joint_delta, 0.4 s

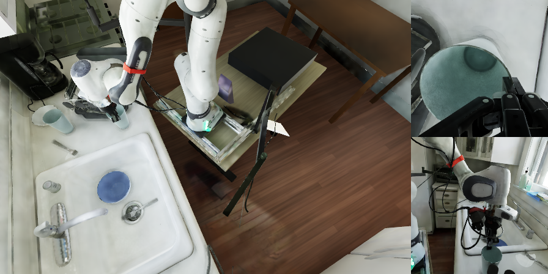R joints -14 -16 -18 -157 -20 142 4, 329 -219 122, -4 -13 -99, 31 94 -13, 3. Camera 408 464 904, -34 -34 -87, -71 71 0

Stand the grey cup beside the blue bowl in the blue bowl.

R511472508517509453493497
